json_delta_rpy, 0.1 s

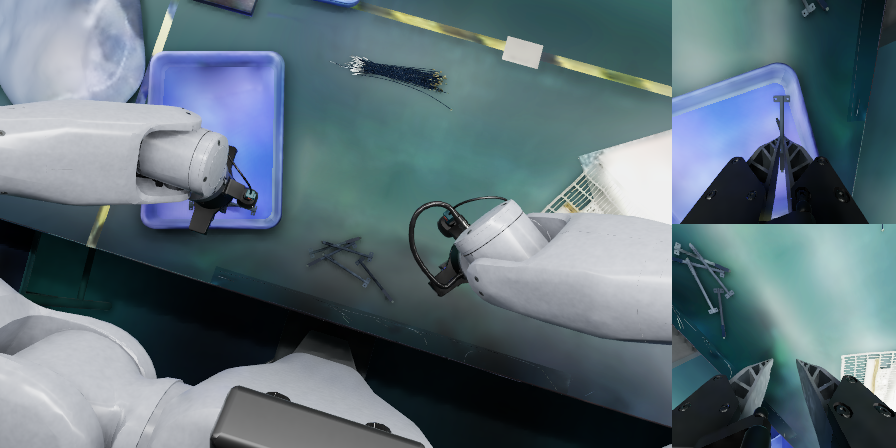R 259 -157 109, 8 -5 -100, 81 -57 10, 28. L 248 246 56, -1 0 -100, -100 2 1, 3. Camera 146 15 855, 15 4 -99, 29 -96 0

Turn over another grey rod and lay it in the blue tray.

{"right": {"position": {"x": -8.5, "y": 20.8, "z": -8.7}, "rotation": {"roll": 0.3, "pitch": 0.6, "yaw": 2.6}, "grip": 0.18}, "left": {"position": {"x": 0.6, "y": 8.0, "z": -4.4}, "rotation": {"roll": -0.1, "pitch": 0.2, "yaw": 3.7}, "grip": 0.00}}
